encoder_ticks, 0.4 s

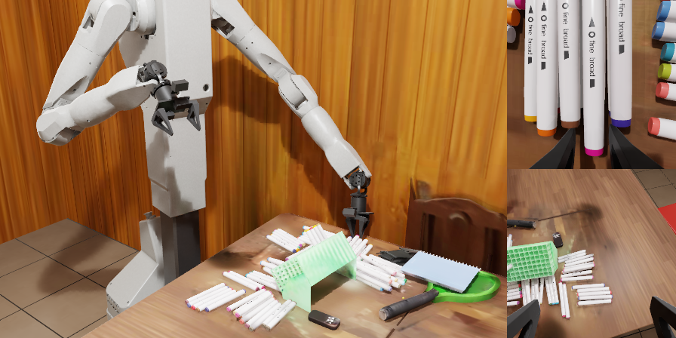R joints 14 -31 10 142 -68 -54 -60, 439 -212 522, 78 1 -63, 0 -100 -2, 89. L joints 31 34 -59 -30 2 -8 38, 574 425 29, 26 -28 -93, -92 -37 -14, 27. Torso joints -37. Base. Head 8 66. Camera 1685 -935 920, -74 58 -34, 62 79 0
2202,1696,2159,3659,1269,1429,1371,89,2405,2438,1378,1711,2074,1957,2479,27,-37,0,0,2048,2141,2802

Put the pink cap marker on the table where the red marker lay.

2202,1696,2159,3659,1269,1429,1371,89,2403,2443,1380,1697,2076,1967,2478,0,-37,0,0,2048,2141,2803
